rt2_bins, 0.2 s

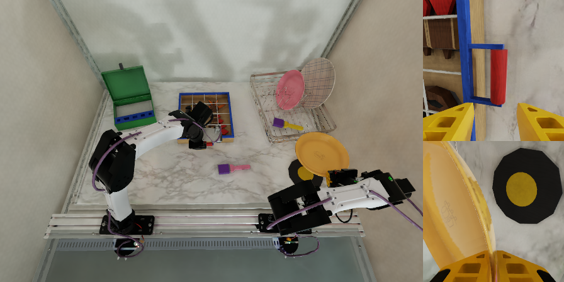R 136 -442 174, 65 3 -76, -76 -6 -65, 4. L 328 18 99, 26 -25 -93, -96 -3 -26, 34. Camera -116 -2 854, 51 -2 -86, -1 -100 2

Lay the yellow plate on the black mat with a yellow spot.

0 120 128 88 140 127 124 254 128 128 128 128 128 128 160
